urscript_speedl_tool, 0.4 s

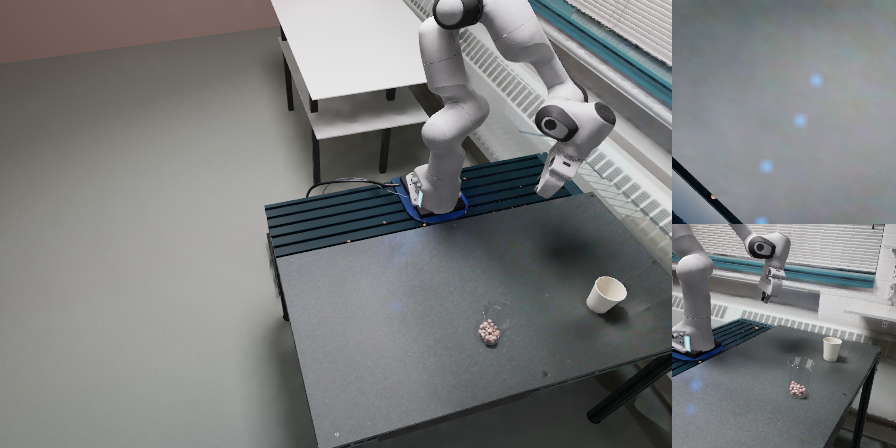R 617 914 970, -21 97 11, -46 1 -89, 29. Camera 1151, 0 75 66, 100 0 0

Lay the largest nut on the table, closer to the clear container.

speedl(in_tool([0.064, -0.258, 0.087, -0.18, 0.19, -0.85]), a=5)
rq_move(157)
